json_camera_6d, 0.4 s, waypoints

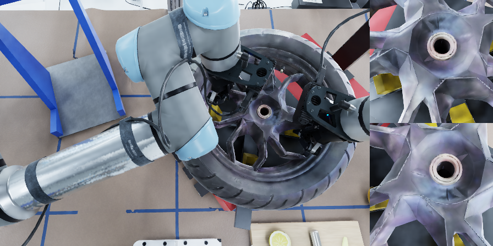R 286 15 594, -12 12 99, 41 -90 15, 14. L 108 -76 614, 23 30 92, -52 84 -15, 14. Camera 794, 1 -33 -94
{"right": {"position": [0.286, 0.015, 0.594], "rotation": [-0.903, -0.427, -0.057, 0.414, -0.897, 0.154], "gripper": 0.014}, "left": {"position": [0.108, -0.076, 0.614], "rotation": [0.824, 0.443, -0.352, -0.516, 0.844, -0.147], "gripper": 0.014}}

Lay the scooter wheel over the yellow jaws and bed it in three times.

{"right": {"position": [0.286, 0.016, 0.594], "rotation": [-0.902, -0.427, -0.058, 0.414, -0.896, 0.159], "gripper": 0.000}, "left": {"position": [0.108, -0.076, 0.614], "rotation": [0.824, 0.443, -0.352, -0.516, 0.844, -0.146], "gripper": 0.000}}
